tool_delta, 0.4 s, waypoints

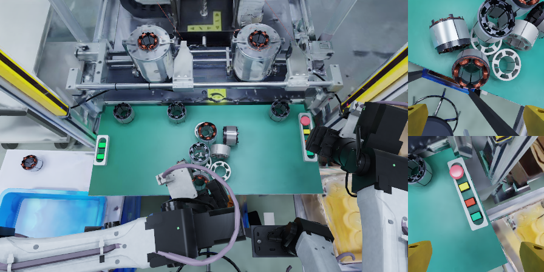R 309 569 182, 20 87 45, 93 -1 -38, 74. L -24 602 68, 6 87 49, 88 -28 38, 83. Camera 944, -1 94 34, 100 1 0

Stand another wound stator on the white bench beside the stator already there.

R500509497504499496501 L498497514500504501501
